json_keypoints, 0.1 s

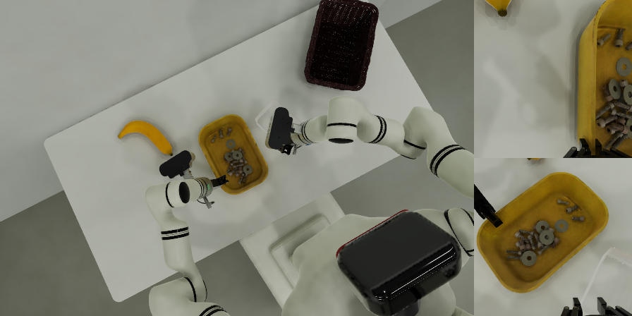R 326 -67 112, 17 18 -97, 71 -71 0, 26. L 317 159 49, -8 -29 -95, -8 -95 29, 9. Camera 273 122 1007, 9 -5 -99, -53 -85 0
{"right": {"points": [306.0, -88.3, 228.2, 310.2, -51.0, 112.0, 342.5, -83.2, 111.8]}, "left": {"points": [326.5, 193.3, 163.2, 316.3, 144.9, 52.9, 318.6, 172.5, 44.4]}}

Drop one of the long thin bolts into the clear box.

{"right": {"points": [306.1, -88.4, 228.2, 311.1, -51.9, 112.0, 341.7, -82.4, 111.7]}, "left": {"points": [326.4, 193.1, 163.5, 316.4, 146.8, 52.6, 318.4, 170.5, 45.3]}}
